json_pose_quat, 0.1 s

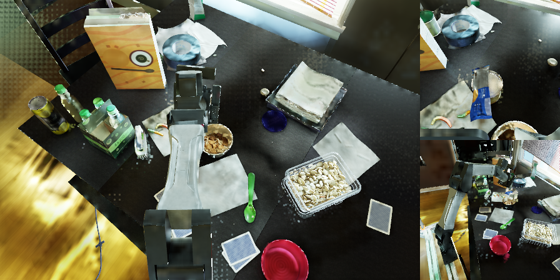R 569 184 161, 76 17 -63, 21 -98 -2, 69. Camera 148 1 805, 46 17 -87, 31 -95 -1
{"arm": {"position": [0.569, 0.184, 0.161], "rotation": [0.054, -0.898, -0.089, -0.427], "gripper": 0.069}}

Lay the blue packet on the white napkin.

{"arm": {"position": [0.581, 0.197, 0.127], "rotation": [0.044, -0.908, -0.098, -0.406], "gripper": 0.070}}
